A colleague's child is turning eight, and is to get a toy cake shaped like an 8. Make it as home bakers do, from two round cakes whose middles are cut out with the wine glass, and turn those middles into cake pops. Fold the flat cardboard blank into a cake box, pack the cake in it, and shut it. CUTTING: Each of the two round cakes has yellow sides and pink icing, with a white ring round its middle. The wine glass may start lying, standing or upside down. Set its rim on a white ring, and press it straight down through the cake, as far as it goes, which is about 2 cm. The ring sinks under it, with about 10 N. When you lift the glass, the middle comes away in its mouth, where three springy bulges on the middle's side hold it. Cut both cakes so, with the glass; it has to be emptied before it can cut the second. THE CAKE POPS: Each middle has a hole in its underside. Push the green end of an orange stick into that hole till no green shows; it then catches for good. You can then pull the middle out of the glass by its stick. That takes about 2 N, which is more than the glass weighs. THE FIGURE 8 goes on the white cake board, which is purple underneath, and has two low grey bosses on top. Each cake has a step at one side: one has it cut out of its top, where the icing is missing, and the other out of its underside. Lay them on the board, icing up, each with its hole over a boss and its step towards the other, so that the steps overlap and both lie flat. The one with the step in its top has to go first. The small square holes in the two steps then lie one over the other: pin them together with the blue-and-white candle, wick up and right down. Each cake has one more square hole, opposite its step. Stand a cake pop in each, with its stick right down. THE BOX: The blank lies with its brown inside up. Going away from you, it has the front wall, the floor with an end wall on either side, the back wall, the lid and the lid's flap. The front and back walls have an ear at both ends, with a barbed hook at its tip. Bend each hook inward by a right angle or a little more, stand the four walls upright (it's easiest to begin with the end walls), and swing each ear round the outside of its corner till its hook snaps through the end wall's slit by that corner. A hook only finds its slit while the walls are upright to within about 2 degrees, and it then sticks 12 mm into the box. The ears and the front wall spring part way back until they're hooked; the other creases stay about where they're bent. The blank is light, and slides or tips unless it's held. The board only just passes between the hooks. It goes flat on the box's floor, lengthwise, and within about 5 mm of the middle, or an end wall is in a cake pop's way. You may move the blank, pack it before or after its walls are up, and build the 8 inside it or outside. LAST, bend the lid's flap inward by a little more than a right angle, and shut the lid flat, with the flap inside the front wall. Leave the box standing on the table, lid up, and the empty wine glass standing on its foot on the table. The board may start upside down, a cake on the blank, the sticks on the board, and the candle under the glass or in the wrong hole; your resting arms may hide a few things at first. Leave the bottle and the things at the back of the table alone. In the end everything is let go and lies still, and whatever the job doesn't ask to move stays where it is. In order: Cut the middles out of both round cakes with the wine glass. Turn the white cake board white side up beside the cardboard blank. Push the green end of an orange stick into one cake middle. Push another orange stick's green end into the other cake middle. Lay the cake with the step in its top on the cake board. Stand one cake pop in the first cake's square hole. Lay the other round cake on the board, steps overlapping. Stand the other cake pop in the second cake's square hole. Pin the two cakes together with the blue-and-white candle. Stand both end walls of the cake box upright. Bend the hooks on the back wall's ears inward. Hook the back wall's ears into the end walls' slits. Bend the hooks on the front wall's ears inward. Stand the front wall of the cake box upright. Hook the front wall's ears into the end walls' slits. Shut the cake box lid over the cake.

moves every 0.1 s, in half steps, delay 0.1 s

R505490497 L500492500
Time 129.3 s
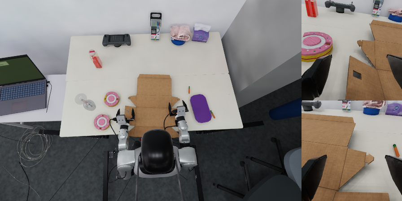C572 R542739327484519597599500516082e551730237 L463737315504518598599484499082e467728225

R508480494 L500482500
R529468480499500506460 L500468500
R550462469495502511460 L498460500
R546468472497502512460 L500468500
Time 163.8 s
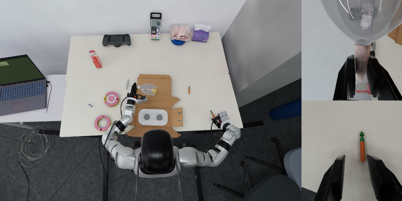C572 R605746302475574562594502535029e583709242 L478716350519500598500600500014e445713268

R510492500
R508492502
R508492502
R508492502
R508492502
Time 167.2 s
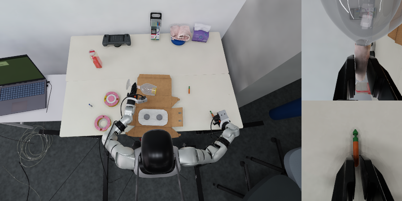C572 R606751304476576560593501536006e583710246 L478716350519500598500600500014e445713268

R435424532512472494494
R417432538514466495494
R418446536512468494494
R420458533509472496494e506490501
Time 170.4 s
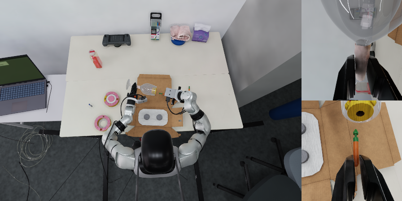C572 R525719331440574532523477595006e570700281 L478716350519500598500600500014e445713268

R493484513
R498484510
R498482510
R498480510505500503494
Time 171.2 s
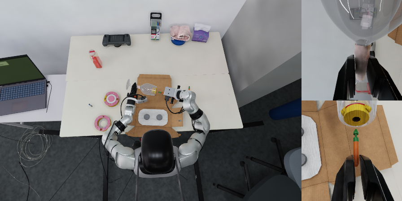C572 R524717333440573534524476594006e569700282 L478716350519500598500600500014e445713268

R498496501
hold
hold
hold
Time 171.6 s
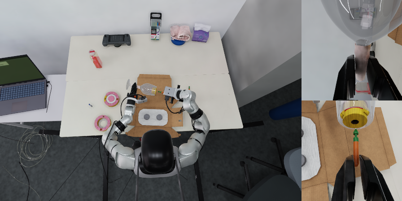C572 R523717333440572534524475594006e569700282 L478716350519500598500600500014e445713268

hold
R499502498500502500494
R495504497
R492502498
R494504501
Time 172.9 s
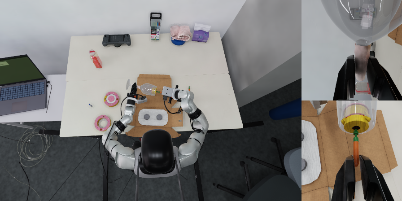C572 R520717333439572534524475594006e567700283 L478716350519500598500600500014e445713268

R495502503
R495504503
R493504503
R491504504
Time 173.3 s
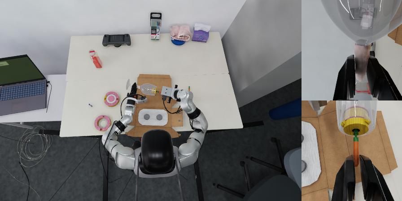C572 R519717334439572534524475594006e566700284 L478716350519500598500600500014e445713268

R482502506
R476502507
R469506509
R467506511
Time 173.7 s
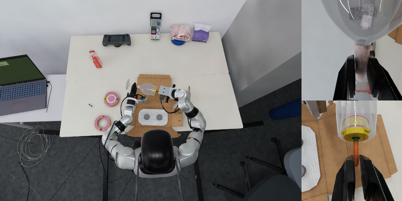C572 R516716334439571535524475594007e564700285 L478716350518500598500600500014e445713268

R467506509
R468504507 L509498498
R475500500502498500494 L513496497500506498490
R479498495502494500494 L517496496500506498490
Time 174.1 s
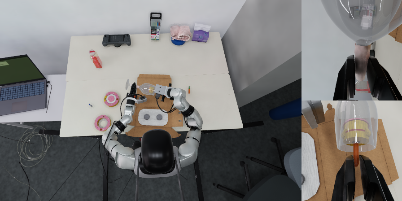C572 R511717336440572535525476594007e560699287 L477716350517501598500600499014e445713268

R481496492504492501494 L519494496500508498490
R481496492502492500494 L519496496500508498490
R487498493502494500494 L511496496
R489500495 L509498498
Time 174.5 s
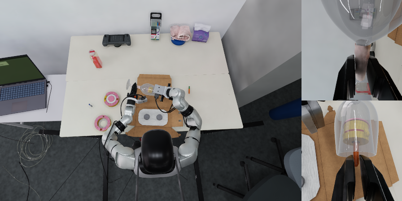C572 R510716336439571535525475594007e559699288 L479716350519501598500600499014e445713268

R500502498500498498494 L500500500500500500490
R512506503499502498494 L493500503500496500490
R534506496 L493500503
R551506491 L493500503
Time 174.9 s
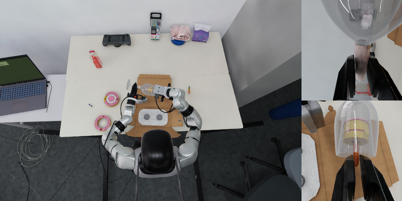C572 R510716336439572534524475594007e560699287 L479716349520501598500600499014e445713268

R552504490 L491500502
R544502490 L487498503
R539502493 L483496504501494502490
R535500492 L483496504501494502490
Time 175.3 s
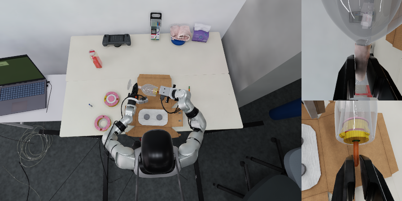C572 R518717334440572534524476594007e565700284 L480717349521501598501600499014e445713268

R528500494 L487496503
R520500492 L496498501
R516502493
R514500493
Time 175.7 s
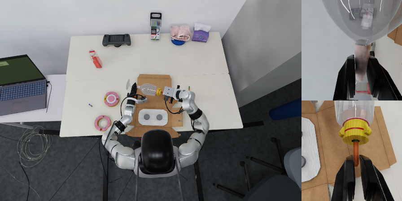C572 R523717333441572535525475593007e569700282 L478716350519501598500600499014e445713268

R514500493
R516500493
R510502494
R503502497
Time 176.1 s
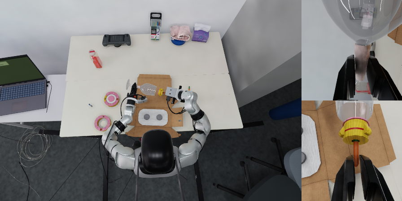C572 R526717333441572535525475593007e570700281 L478716350519501598500600499014e445713268

R499502496
R500502498
hold
hold
hold
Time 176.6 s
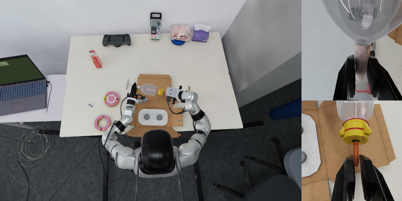C572 R526717332440572535525475594007e571700280 L478716350519501598500600499014e445713268

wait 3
R515500495 L486500505
R529500490 L471500510
R550506481498506501494 L466498506504502509490
R560510473497508503494 L469498501506502518490
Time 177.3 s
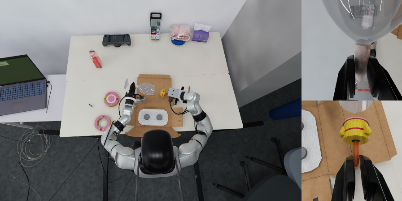C572 R530718331441573535526476594007e573701278 L475716351518500598498600500014e444712268

R565512470495512505494 L474498496509504525490
R563508469497510505494 L477498493508504529490
R563510469497510505494 L478498491507504530490
R565510470495510505494 L478498491508502529490
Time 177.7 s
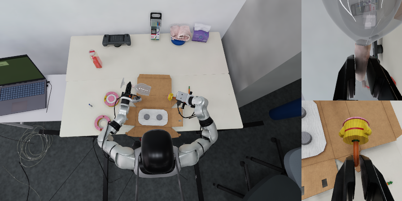C572 R542722325442574536534482592007e579702269 L470714350520497598484598506014e440709266

R565510470495512505494e529490445 L480498489510504529490
R569512469495512505494e528488443 L478498491510504529490
R567514470496512507494 L474500490507502530490
R564512472496512507494 L474500490508502529490
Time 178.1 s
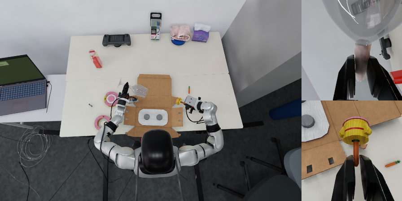C572 R554726319444574536541488590007e584702259 L465712349522495597467593513014e437705265

R568512471497514505494 L474498490509502531490
R570512471495514505494 L476498490508502529490
R570514471495514505494e511484462 L471500491507502530490
R572516472495512505494e510480465 L471498491508502529490
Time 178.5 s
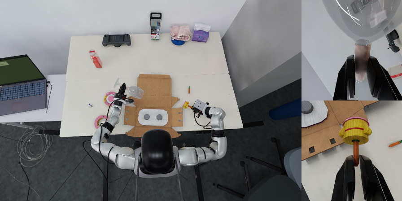C572 R566730313444574537549493587007e586702251 L461711347525493597451585519014e434702263

R571516469495512505494 L469500491508502529490
R566522472495514505494 L469498491509502531490
R567532470493514504494 L467498490509500533490
R560536473493514504494 L469500491508500529490
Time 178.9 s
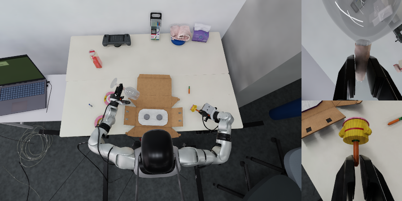C572 R578733308445574539556498583007e587700247 L457709346528492596437574525014e433699261

R541540481493510503494e501496494 L465496490511500533490
R519542488e500498498 L458496488512500538490
R504542493 L452494487514500544490
R499538494 L452492487514500544490
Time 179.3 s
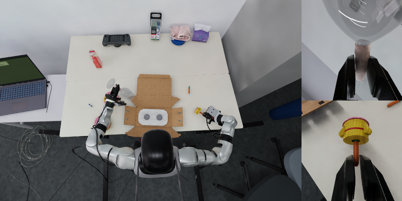C572 R584740305446574540560501580007e587700246 L451707344533491594422554532014e431696260

R501536494 L449492488514500544490
R503536495 L449492488514500544490
R503532495 L447492488514498544490
R503526495 L447488488516498545490
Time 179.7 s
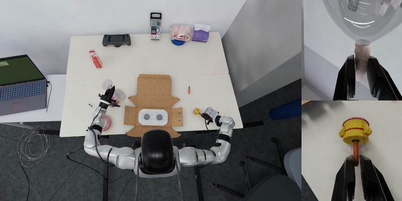C572 R584745306445574540560501580007e586702247 L445706342537492593413533537014e430694259

R503518495 L449492488518498547490
R501512494e504490499 L451498489516498547490
R501508494499500498528e505486497 L463514493511498531490
R499504494498500500528 L478530497505498514490
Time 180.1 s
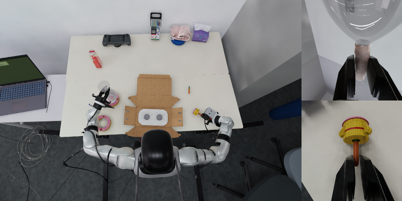C572 R584747306446574540560500580009e586703248 L439706340540493591409505540014e430693258

R502492490498500501521 L486524499
R509476488 L484512498501494502490
R516454485 L484504498
R520436486 L486504499
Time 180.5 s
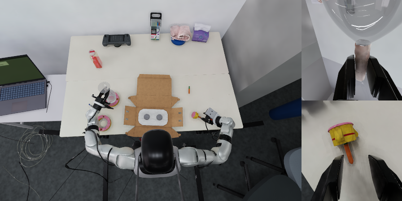C572 R586744304446575539559501580033e587699246 L439708340541493591409501541014e431696260

R510434502502516500500 L486504499
R500436518501530502500 L488504499
R483452545501540502495e506464491 L490504500
R473464562501544502495e504474511 L492502500
